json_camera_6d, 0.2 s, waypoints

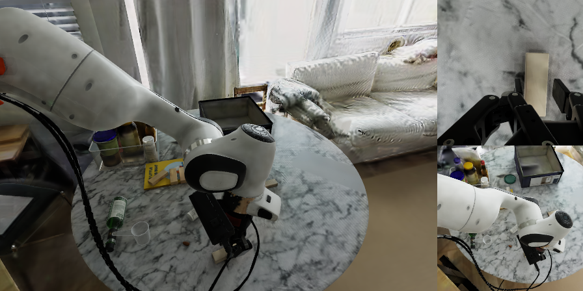R 22 269 621, -17 86 48, -42 -51 75, 40. Camera 602, -2 -82 -57
{"arm": {"position": [0.022, 0.269, 0.621], "rotation": [-0.890, 0.076, -0.450, -0.423, -0.509, 0.750], "gripper": 0.040}}

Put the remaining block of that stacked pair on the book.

{"arm": {"position": [0.021, 0.276, 0.625], "rotation": [-0.891, 0.080, -0.447, -0.422, -0.509, 0.751], "gripper": 0.040}}
